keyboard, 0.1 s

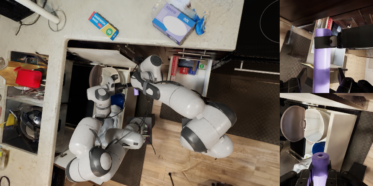R -298 1054 113, -56 82 -14, 82 57 4, 27. L -298 1049 53, 74 63 22, 63 -77 10, 64. Camera 1775, -24 97 -1, 97 24 0

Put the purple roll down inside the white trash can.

R> d1 f1 s1 x27
